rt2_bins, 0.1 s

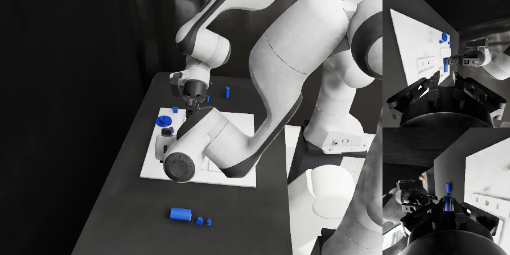R 475 -46 159, 0 87 -50, 0 -50 -87, 13. L 445 11 180, 0 -87 -50, 1 -50 87, 37. Camera 345 798 880, 11 -76 -64, -99 -15 0

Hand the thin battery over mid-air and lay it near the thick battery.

0 128 128 128 128 128 128 255 128 126 127 128 128 128 145
